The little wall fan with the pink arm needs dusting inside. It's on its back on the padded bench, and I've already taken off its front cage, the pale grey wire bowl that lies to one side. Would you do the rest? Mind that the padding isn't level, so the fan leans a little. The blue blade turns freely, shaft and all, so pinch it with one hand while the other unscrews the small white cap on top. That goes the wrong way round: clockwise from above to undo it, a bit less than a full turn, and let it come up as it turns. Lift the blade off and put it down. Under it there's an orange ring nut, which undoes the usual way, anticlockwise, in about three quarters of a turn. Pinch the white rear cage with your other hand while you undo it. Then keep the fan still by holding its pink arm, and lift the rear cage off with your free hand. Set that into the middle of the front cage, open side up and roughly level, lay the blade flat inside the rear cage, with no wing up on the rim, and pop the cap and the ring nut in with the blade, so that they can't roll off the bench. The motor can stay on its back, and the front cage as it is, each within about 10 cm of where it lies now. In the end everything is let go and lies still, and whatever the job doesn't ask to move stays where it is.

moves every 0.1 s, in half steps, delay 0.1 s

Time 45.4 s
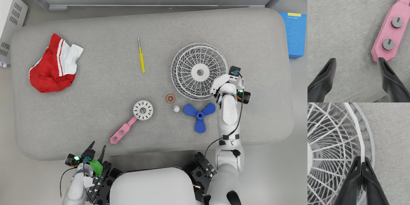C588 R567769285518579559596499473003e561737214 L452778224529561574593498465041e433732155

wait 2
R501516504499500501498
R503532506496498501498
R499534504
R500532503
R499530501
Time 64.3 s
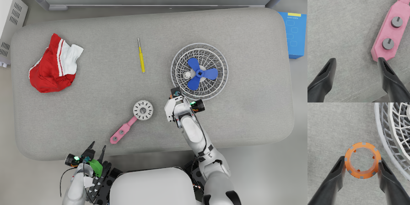C588 R522773268483581556595499530030e552745205 L452779224530561573593497464041e433732155

R581500534497524497490
R588506535496526499490
R588506535494524497490
R587504536494524497490
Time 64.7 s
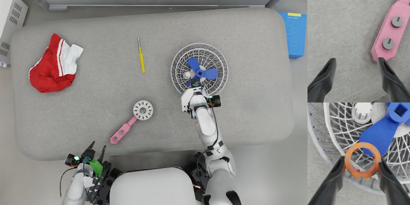C588 R539773275494583555599499513030e556742209 L452779224530561573593497464041e433732155

R587504536496524499490
R550500520499514499490
R513496507
hold
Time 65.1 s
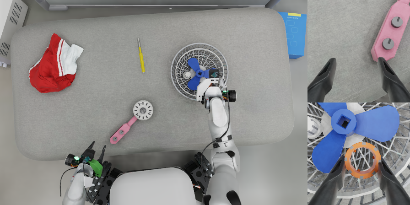C588 R552774280501585553600498500030e559739213 L452779224530561573593497464041e433732155

hold
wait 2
R503518500501500496490
R504538499
R501542496500500497490
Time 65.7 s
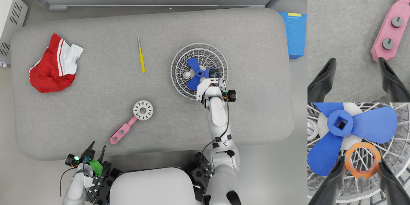C588 R553776281503584554600496500030e558739213 L452779224530561573593497464041e433732155

R503536497
R500530497
R499526499
R497516500500500500514
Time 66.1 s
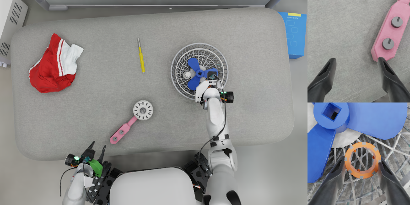C588 R553783280505584554600495499030e556740213 L452779224530561573593497464041e433732155

R499504501500500500509
R499500501501500501505
hold
hold
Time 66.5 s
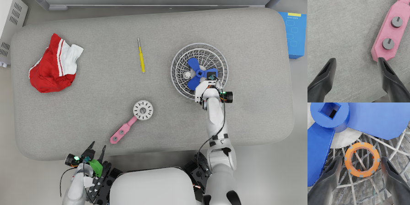C588 R553785280505584554600495499038e556740214 L452779224530561573593497464041e433732155

hold
R499478499
R497454500
R497446497506500500500
R490444493513498501500
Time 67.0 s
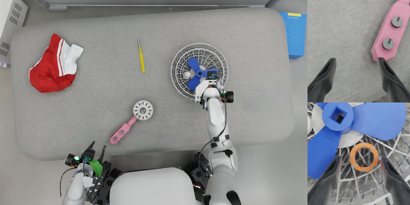C588 R552778280504584555600496500038e557740212 L452779224530561573593497464041e433732155

R484442485520496502500
R478440479527494504500
R475440476528494505500
R475440476528494505500
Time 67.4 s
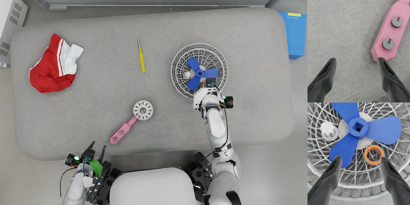C588 R547765277499573568600499503038e560742206 L452779224530561573593497464041e433732155

R488466486514496503500
R500494494
hold
hold
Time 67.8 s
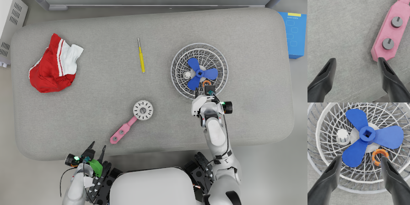C588 R545759274496567574600501505038e561743202 L452779224530561573593497464041e433732155

hold
hold
hold
hold
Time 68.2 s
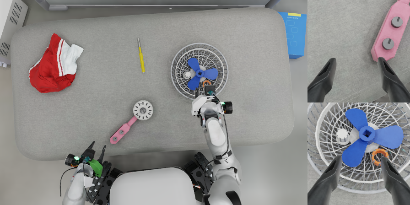C588 R545759274496567574600501505038e561743201 L452779224530561573593497464041e433732155

hold
hold
hold
hold
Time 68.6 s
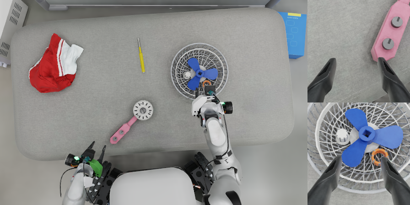C588 R545759274496567574600500505038e561743201 L452779224530561573593497464041e433732155

hold
hold
hold
hold
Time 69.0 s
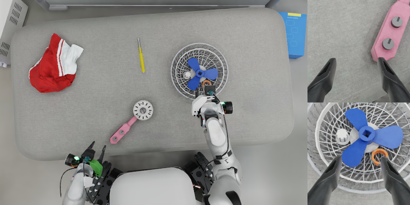C588 R545759274496567574600500505038e561743201 L452779224530561573593497464041e433732155

done
